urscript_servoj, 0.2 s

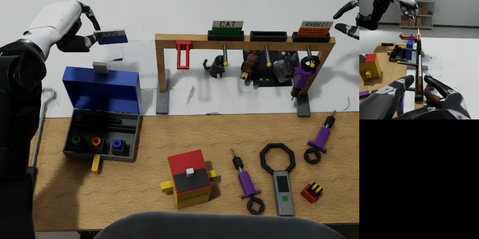R joints -66 -40 19 60 23 0 43, 630 -247 288, -3 96 -29, 100 4 4, 15, tips 8 109 156, 7 146 172, 0 109 113, -18 110 112, -34 114 112. L joints -56 32 -2 0 46 23 -60, 579 214 279, 30 -63 -71, 94 6 34, 3, tips 15 102 165, 16 132 170, 13 100 115, 31 105 113, 47 106 109. Camera 103 25 872, 45 3 -89, 7 -100 0
servoj([-1.1504, -0.7033, 0.3367, 1.0470, 0.4035, 0.0070, 0.7426]) # right
rq_move(216) # right
set_thumb([0.008, 0.109, 0.156]) # right
set_index([0.007, 0.146, 0.172]) # right
set_middle([0.000, 0.109, 0.113]) # right
set_ring([-0.018, 0.110, 0.112]) # right
set_little([-0.034, 0.114, 0.112]) # right
servoj([-0.9741, 0.5547, -0.0416, -0.0019, 0.7969, 0.4025, -1.0420]) # left
rq_move(246) # left
set_thumb([0.015, 0.102, 0.165]) # left
set_index([0.016, 0.132, 0.170]) # left
set_middle([0.013, 0.100, 0.115]) # left
set_ring([0.031, 0.105, 0.113]) # left
set_little([0.047, 0.106, 0.109]) # left

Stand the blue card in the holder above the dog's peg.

rq_move(204) # right
set_thumb([0.008, 0.110, 0.156]) # right
servoj([-1.1266, 0.4371, -0.0137, 0.1234, 0.9341, 0.3755, -1.0304]) # left
rq_move(255) # left
